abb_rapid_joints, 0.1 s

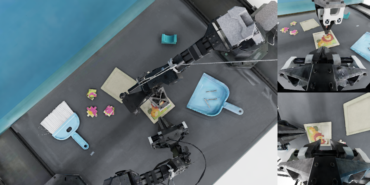R joints -13 24 12 8 53 -13, 79 -53 30, -9 4 -100, 99 -10 -10, 34. L joints -23 44 2 67 73 -134, -10 -14 16, 84 -28 -47, -31 -95 0, 0. Camera -37 123 1396, 12 -10 -99, -67 -74 0
T_ROB_R: MoveAbsJ [-13.3,24.3,12.2,8.1,53.3,-12.6], vmax, fine, tool0;
T_ROB_R: g_MoveTo 34.1;
T_ROB_L: MoveAbsJ [-23.4,44.4,1.7,66.8,73.1,-134.1], vmax, fine, tool0;
T_ROB_L: g_MoveTo 0.0;

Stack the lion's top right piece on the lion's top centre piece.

T_ROB_R: MoveAbsJ [-13.2,24.8,12.1,8.2,53.7,-12.8], vmax, fine, tool0;
T_ROB_R: g_MoveTo 34.6;
T_ROB_L: MoveAbsJ [-23.3,44.8,1.3,65.9,73.1,-133.8], vmax, fine, tool0;
